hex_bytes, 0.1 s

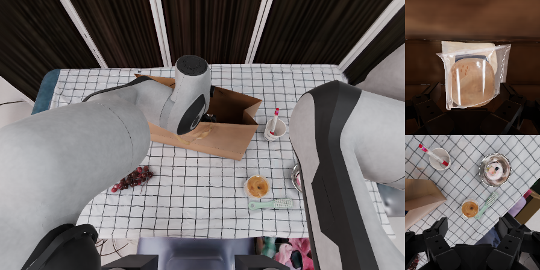R 264 493 164, 0 100 0, 66 0 -75, 75. L -24 714 323, -1 100 0, 97 1 -24, 85. Camera 842, 0 93 38, 100 0 0

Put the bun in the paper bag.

8008008008008008001DA7FF801752800800800000
